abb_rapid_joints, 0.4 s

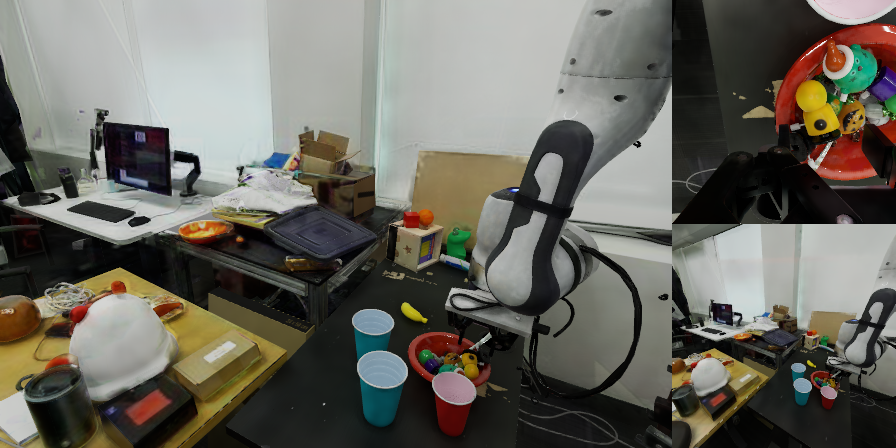R joints 14 42 -11 -134 14 182 62, 491 -27 122, 9 -11 -99, 95 31 5, 57. Camera 233 590 618, 70 -62 -36, -66 -75 1
MoveAbsJ [14.2,42.2,-11.2,-134.4,14.1,181.5,62.3], vmax, fine, tool0;
g_MoveTo 56.7;

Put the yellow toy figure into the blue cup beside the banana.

MoveAbsJ [15.5,42.9,-12.1,-133.9,14.4,181.5,63.2], vmax, fine, tool0;
g_MoveTo 56.1;
